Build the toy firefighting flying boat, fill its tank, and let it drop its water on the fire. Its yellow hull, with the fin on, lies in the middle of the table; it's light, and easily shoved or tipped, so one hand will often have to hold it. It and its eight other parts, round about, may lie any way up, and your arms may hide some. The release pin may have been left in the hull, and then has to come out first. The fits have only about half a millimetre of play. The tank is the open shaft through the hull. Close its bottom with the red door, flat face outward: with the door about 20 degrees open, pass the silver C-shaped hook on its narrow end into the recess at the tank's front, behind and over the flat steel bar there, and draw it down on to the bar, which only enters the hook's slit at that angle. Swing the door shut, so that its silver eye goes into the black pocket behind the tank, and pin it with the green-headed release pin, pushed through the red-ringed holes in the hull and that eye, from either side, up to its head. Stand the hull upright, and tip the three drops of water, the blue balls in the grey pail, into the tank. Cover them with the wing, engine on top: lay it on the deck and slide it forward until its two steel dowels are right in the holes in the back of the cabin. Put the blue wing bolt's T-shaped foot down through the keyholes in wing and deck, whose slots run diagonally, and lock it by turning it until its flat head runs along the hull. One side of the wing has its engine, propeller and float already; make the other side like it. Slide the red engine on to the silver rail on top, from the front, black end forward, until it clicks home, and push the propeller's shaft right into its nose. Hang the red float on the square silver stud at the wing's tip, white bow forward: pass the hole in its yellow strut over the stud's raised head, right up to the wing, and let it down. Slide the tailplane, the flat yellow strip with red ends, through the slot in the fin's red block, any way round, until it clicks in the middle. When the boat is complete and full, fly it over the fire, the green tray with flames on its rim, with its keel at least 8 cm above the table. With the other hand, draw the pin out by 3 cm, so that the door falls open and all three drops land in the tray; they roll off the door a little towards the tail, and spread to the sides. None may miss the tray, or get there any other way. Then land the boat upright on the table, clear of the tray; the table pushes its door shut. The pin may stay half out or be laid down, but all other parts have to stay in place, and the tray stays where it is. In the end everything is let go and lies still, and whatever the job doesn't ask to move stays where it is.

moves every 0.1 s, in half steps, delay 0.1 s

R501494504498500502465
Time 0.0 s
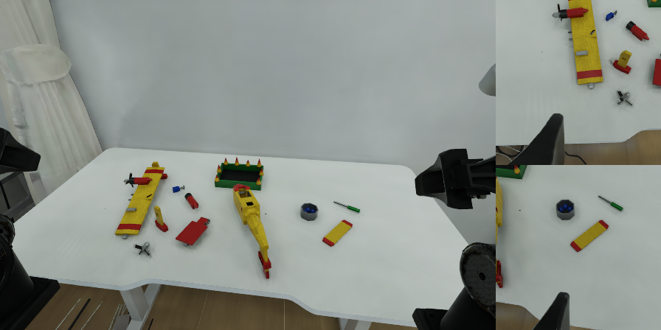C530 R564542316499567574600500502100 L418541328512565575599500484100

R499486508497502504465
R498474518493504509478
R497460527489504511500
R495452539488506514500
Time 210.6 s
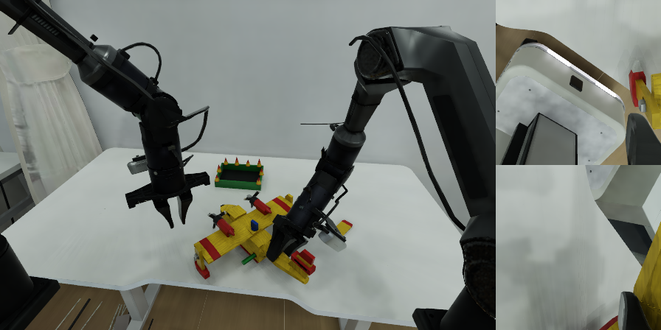C530 R517612342448572455444431454030 L466590345501600500588500547018

R560470494495462507490 L494560499
R547478490493470507490 L494540501
R535484487493476507490 L494528501
R519492487493484507490 L492518501
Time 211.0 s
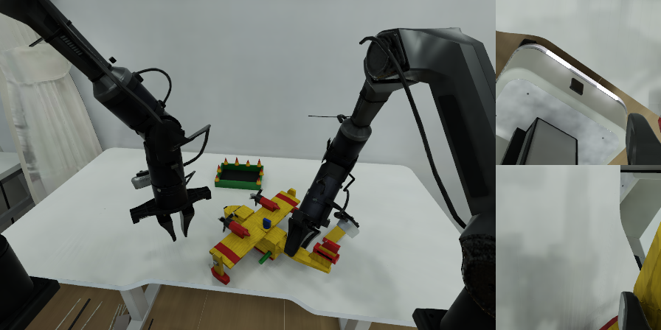C530 R525611343456572447452431446030 L466596345501600500588499547018

R509496489493490507490 L492514501
R502498488493492509490 L492512499
R502498488495494509490 L492510499
R500498488495494509490 L492510499
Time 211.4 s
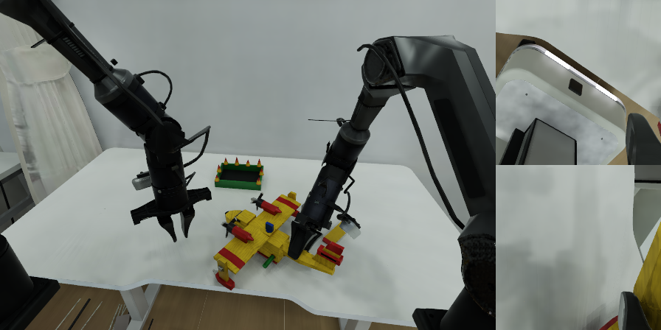C530 R526614342457572445453430446030 L466597345501600500588499547018

R501500490497494508490 L492510499
R499500492497494508490 L494510501
R499500494497496508490 L496506501
R497494494497496508490
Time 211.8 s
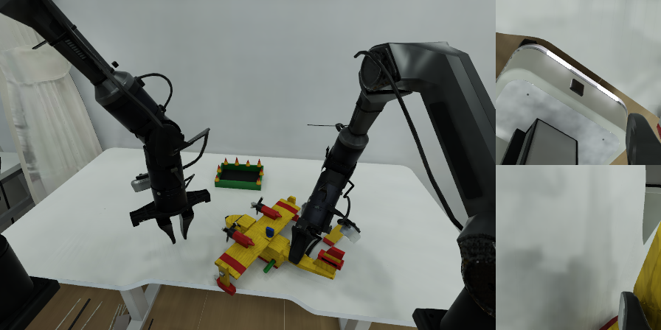C530 R527616342457572445454430445030 L465598345501600500588499548018

R499496492497498506490
R499500492495498505490
R497500492495500505490
R497500490495500505490
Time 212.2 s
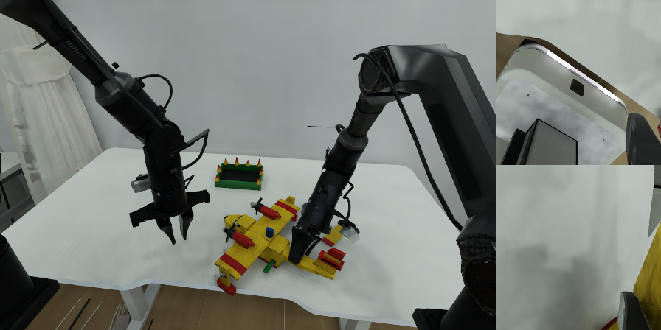C530 R527617343457571445456430444030 L465598345501600500588500548018

R499500490
R499500490
R499500490
R499500490
R499500492
R499500492
R499498492
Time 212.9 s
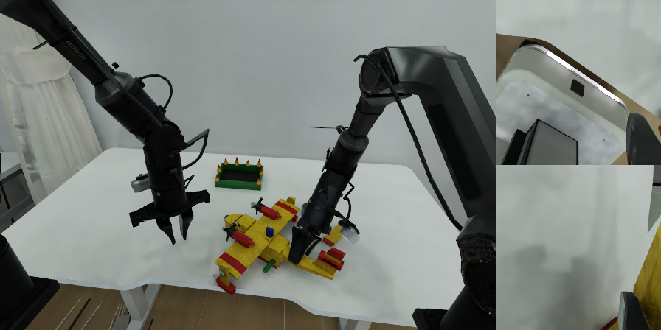C530 R527617343455570445456429445030 L465598345501600500588500547018

R499500494
R499500494
R499498494
R499498494
R499500494
R499500494
R499498496
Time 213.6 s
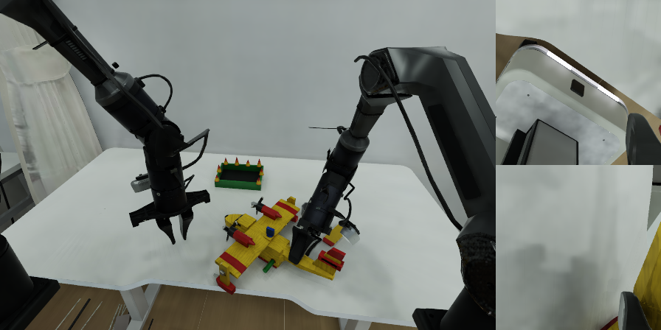C530 R527617342455570444457428445030 L465598345501600500588500547018

R499498496
R501500496
R501500496
hold
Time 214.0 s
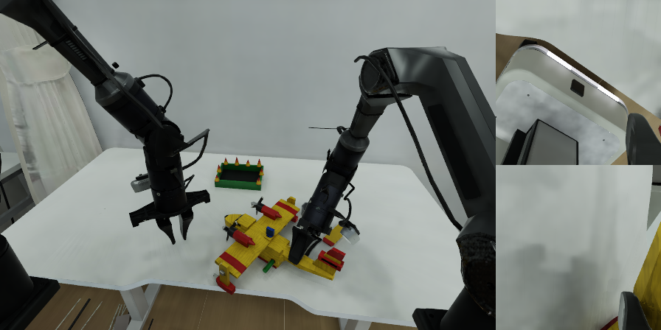C530 R527617342455570444457428445030 L465598345501600500588500547018

hold
hold
hold
hold
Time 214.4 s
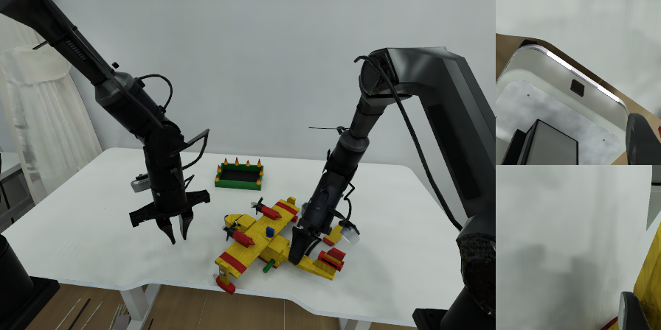C530 R527617342455570444457428445030 L465598345501600500588500547018

hold
hold
hold
hold
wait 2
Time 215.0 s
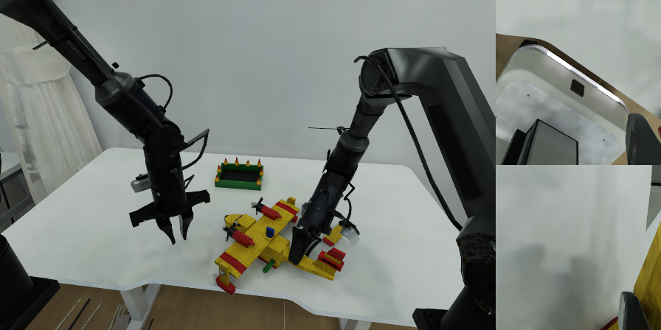C530 R527617342455570444457428445030 L465598345501600500588500547018

hold
hold
hold
hold
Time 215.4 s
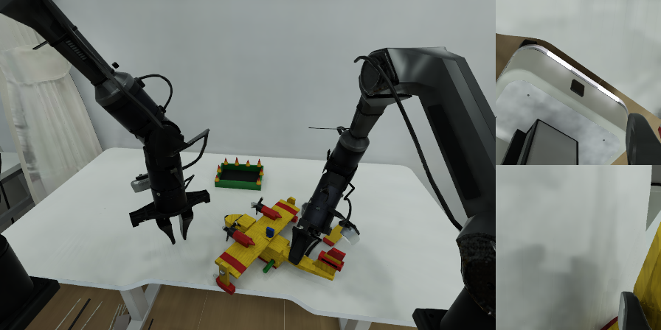C530 R527617342455570444457428445030 L465598345501600500588500547018

hold
hold
hold
hold
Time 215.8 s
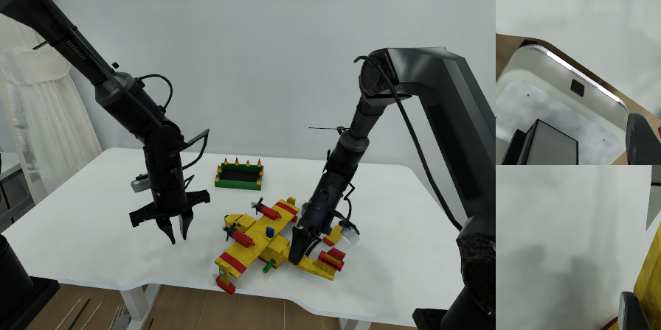C530 R527617342455570444457428445030 L465598345501600500588500547018

hold
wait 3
R500500500500500500514
R500500500500500500512
R500500500500500498511
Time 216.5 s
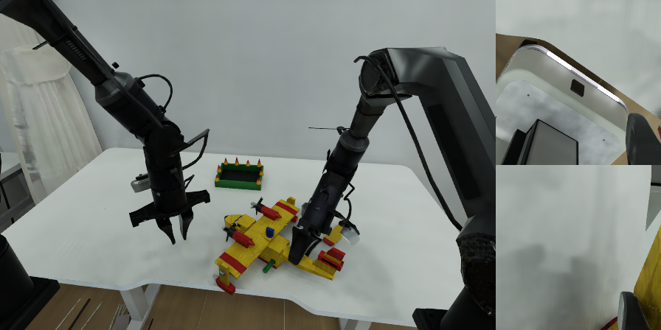C530 R526617341455569443458427446040 L465598345501600500588500547018

R501498506
R501498508
R501498506
R505492509
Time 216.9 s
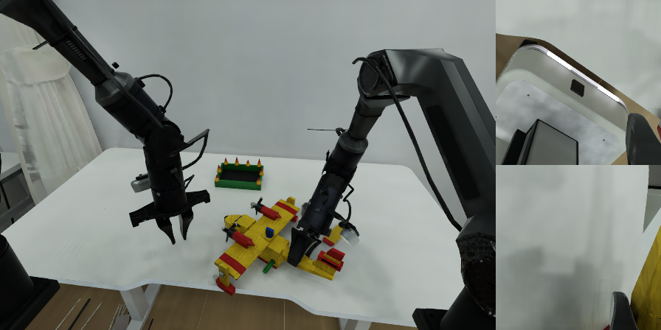C530 R526617341455569443458427446040 L465598345501600500588500547018

R510486513500500500500
R519472522
R524462531502500500500
R527456539508496501500
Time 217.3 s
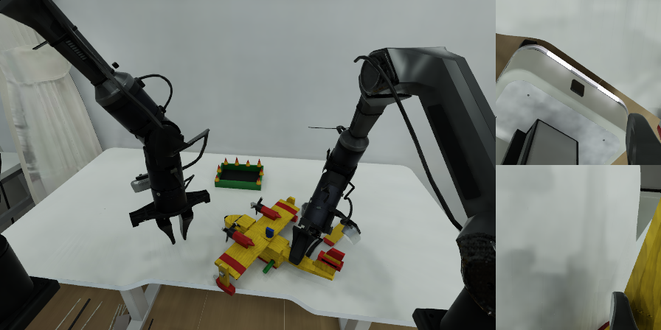C530 R528614342456568442458427446040 L465598345501600500588500547018

R527456537512490502500
R522462527517482504500
R519468520521476503500
R516470514525472505520
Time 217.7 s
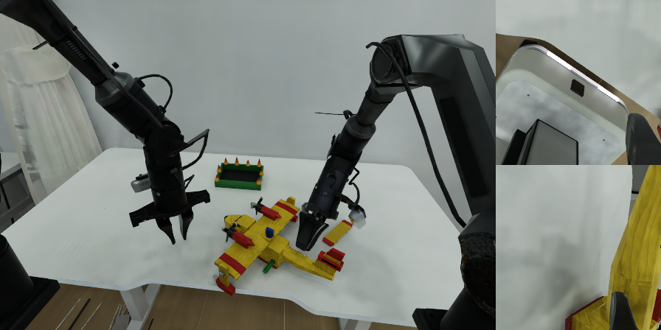C530 R531609346459571443463430439040 L465598345501600500588500547018

R513472510525468505520
R513474506525466505511
R513476506525466505500
R515476508527466505500
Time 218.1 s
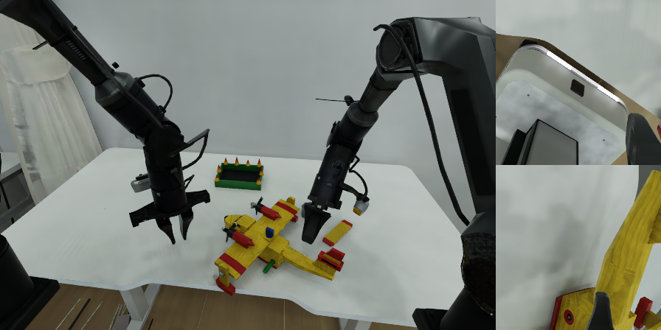C530 R534604347466577445477437426059 L465598345501600500588500547018

R515476508527466505500
R513476510527466505500
R513476510525466503500
R513476510525466503500
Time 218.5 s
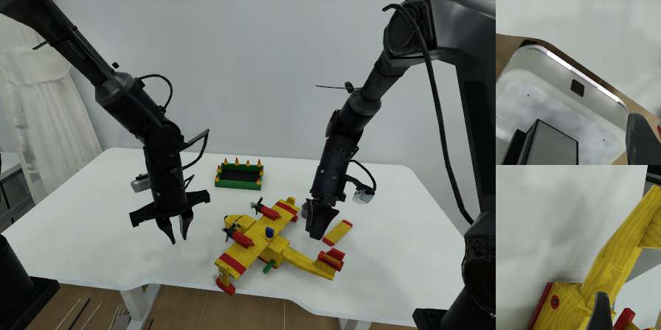C530 R536600348473582449493446416059 L465598345501600500588500547018

R513476510525466503500
R513476510525466503500
R514476512525464503500
R514476512525464503500
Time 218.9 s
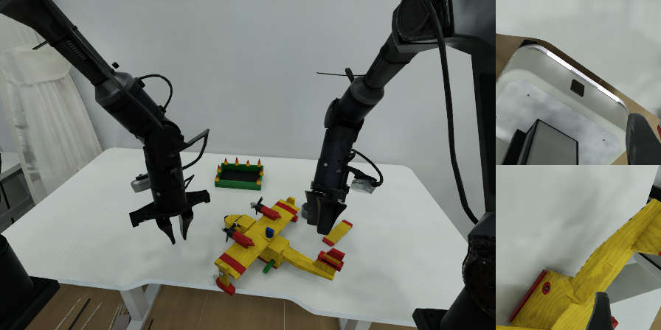C530 R538596348481587454509455411059 L465598345501600500588500547018

R512476513525464503500
R512476513525464503500
R512474513525464503500
R512474515525464503500
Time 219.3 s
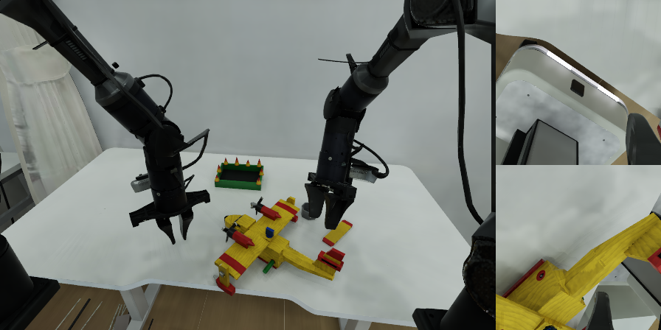C530 R540592349487591461527465410059 L465598345501600500588500547018

R512474515525464503500
R512474515524464501500
R512474515522462501500
R512474515522462501500
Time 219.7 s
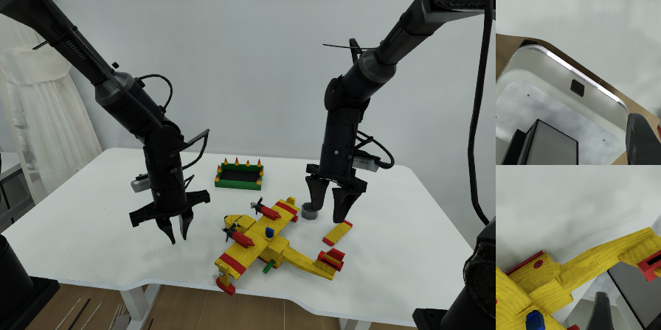C530 R542588350493595468544474414059 L465598345501600500588500547018

R512472515522462501500
R510472515524462499500
R510472517524462499500
R509476519524462499500
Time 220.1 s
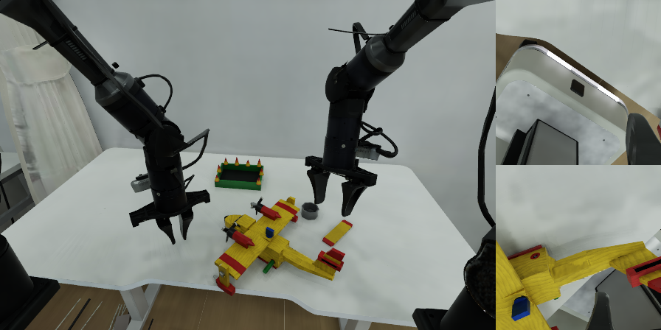C530 R544583351499597476560482422059 L465598345501600500588500547018

R509478519522462499500
R507492521522462499500
R505502526522462499500
R502516530522462499500
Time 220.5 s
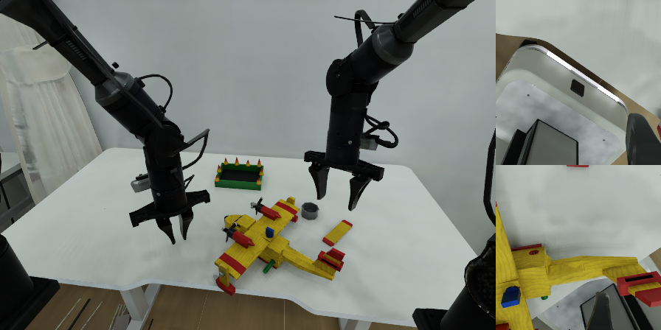C530 R545582352503599485574487434059 L465598345501600500588500547018

R498524533522462499500
R496528533522460501500
R494532531520460501500
R492532529518460500500
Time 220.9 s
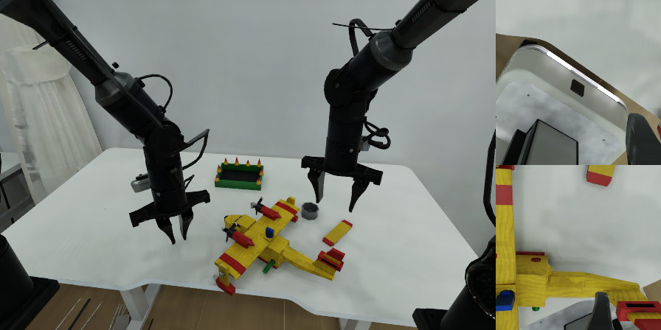C530 R546586355505600495586493449059 L465598345501600500588500547018

R489532528518460500500
R489530528518458500500
R487530526518458502500
R485528524516458502500
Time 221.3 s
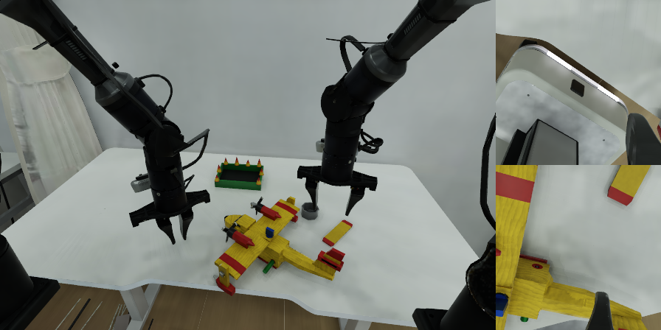C530 R545591357506600503594495467059 L465598345501600500588500547018

R483526522516458502500
R481524521516458502500
R479524521516458502500
R476524519516460502500
